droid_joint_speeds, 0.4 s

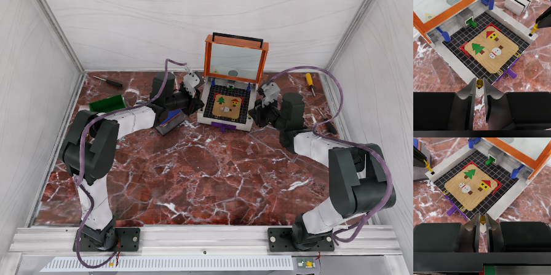R joints 9 91 43 26 -22 -9, 423 -173 130, 78 52 -34, 55 -83 1, 9. L joints -25 114 72 16 30 13, 460 13 130, 52 -78 -36, -83 -55 0, 9. Camera -120 2 857, 51 -1 -86, 0 -100 1

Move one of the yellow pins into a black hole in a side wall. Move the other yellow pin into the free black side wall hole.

[0.00, 0.09, 0.00, 0.00, -0.01, 0.00, 1.00, 0.00, 0.00, -0.01, 0.01, 0.00, 0.00, 1.00]
